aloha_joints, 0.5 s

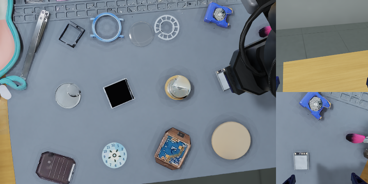R joints -53 -51 32 -111 -67 108 -59, 362 -200 72, 10 3 -99, 43 -90 2, 66. L joints -23 10 13 -128 16 70 91, 538 228 214, 95 -12 -29, -12 -99 4, 103. Camera 310 8 703, 1 -8 -100, 1 -100 8
[-0.402, 0.181, 0.223, -2.228, 0.281, 1.222, 1.585, 1.00, -0.923, -0.885, 0.551, -1.945, -1.166, 1.888, -1.025, 0.64]

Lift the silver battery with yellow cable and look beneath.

[-0.402, 0.181, 0.223, -2.228, 0.281, 1.222, 1.585, 1.00, -1.040, -0.901, 0.705, -1.821, -1.274, 1.848, -1.040, 0.63]
